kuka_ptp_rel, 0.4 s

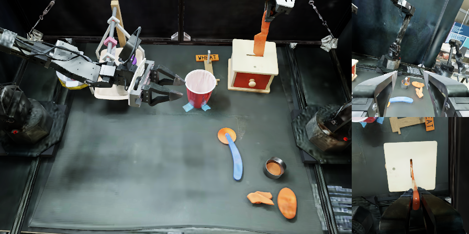R joints -56 -11 6 8 85 -49, 260 -255 270, 6 19 -98, 99 -11 4, 5. L joints 2 -9 43 17 -37 -31, -21 -2 283, -15 -99 0, -94 15 29, 45. Camera -427 -3 812, 52 1 -85, 3 -100 0

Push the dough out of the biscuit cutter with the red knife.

R: PTP_REL {A1 0.21, A2 -0.50, A3 0.87, A4 0.11, A5 -1.24, A6 0.03}
R: GRIP(0.0)
L: GRIP(44.2)
